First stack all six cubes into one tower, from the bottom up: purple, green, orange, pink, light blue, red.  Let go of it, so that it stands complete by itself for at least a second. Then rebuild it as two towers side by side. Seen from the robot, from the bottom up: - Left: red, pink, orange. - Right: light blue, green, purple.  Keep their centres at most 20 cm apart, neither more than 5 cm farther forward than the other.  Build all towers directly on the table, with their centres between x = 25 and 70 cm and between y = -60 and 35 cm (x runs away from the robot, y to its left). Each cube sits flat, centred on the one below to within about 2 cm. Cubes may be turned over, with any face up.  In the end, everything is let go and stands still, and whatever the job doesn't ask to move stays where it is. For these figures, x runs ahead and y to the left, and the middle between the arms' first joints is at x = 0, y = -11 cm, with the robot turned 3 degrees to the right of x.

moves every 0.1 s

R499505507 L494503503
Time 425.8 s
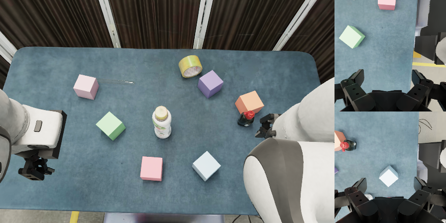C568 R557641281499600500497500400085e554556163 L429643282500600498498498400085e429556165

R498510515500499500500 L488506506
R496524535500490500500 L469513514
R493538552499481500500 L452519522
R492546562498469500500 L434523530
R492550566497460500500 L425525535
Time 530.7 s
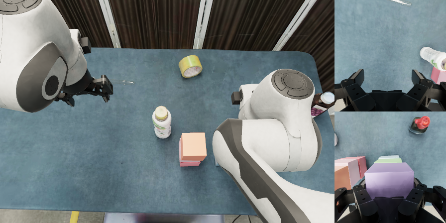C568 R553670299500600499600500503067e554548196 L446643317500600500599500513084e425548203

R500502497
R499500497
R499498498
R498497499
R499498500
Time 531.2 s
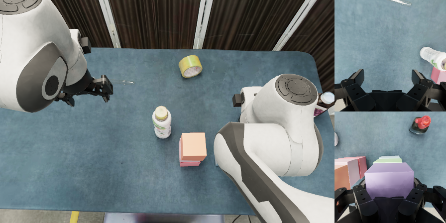C568 R553670298499600500600501503067e554548195 L446643317500600500599500513084e425548203

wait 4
R500504502498500500490
R499507504497500500490
R499511505496500500490
R499513506495500500490
R500512508495500500490
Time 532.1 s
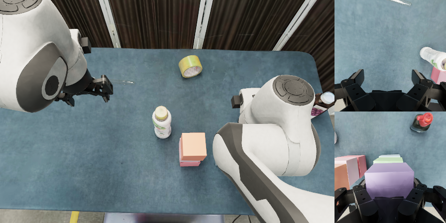C568 R553672297500600498600501503067e554548196 L446643317500600500599500513084e425548203

R500510509497500500490
R500506509498500500518
R500503508498500500518
R500493508499500500518
R500485507500500500511
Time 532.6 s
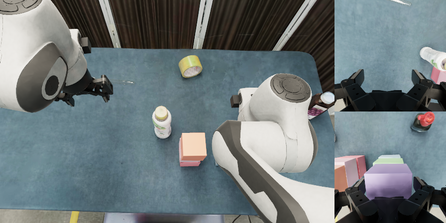C568 R553673298500600497600501503084e554548198 L446643317500600500599500513084e425548203

R501468505
R502452502500500500500
R508436489
R514427477501500500500
R517434470
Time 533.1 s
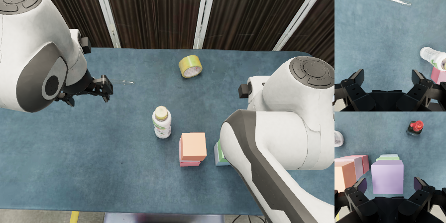C568 R555656297499600499600501503085e554549187 L446643317500600500599500513084e425548203

R518445466
R515469471
R512489478
R508501485
R507505489497500498500
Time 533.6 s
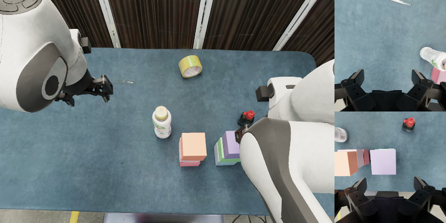C568 R558646290498600502600502503085e554552173 L446643317500600500599500513084e425548203

R506503493498500498500
R506501495
R506500496
R506499496
R505499497
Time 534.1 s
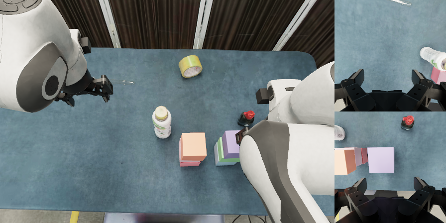C568 R559647289500600501600500503085e554552173 L446643317500600500599500513084e425548203

R503499497
R500499497
R498500498
R498500499
R498500500
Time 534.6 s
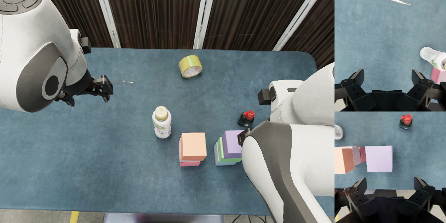C568 R560646289500600501600500503085e554553172 L446643317500600500599500513084e425548203

hold
hold
hold
hold
hold
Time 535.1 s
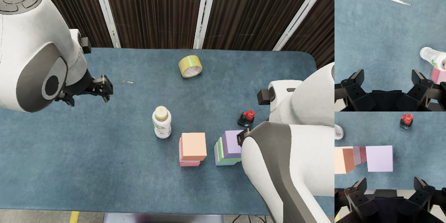C568 R560647289500600500600500503085e555553172 L446643317500600500599500513084e425548203

hold
hold
hold
hold
hold
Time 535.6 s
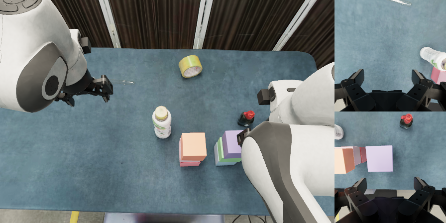C568 R560647289500600500600500503085e555553172 L446643317500600500599500513084e425548203

hold
hold
hold
hold
hold
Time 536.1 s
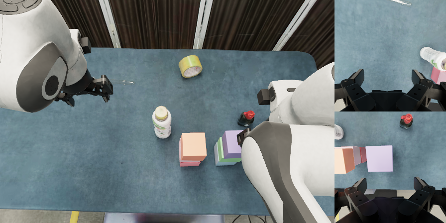C568 R560647289500600500600500503085e555553172 L446643317500600500599500513084e425548203

done
